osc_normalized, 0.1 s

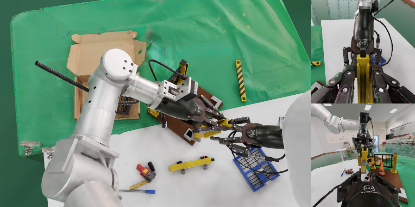R 313 -38 135, 28 92 -28, 93 -33 -14, 36. L 317 -45 223, -32 -81 -50, -95 28 15, 20. Camera 148 184 988, 33 -5 -94, -15 -99 0

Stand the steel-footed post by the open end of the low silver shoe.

[0.001, 0.012, 0.006, 0.010, -0.008, 0.011, 0.40, 0.000, 0.000, 0.000, 0.000, 0.000, 0.000, 1.00]
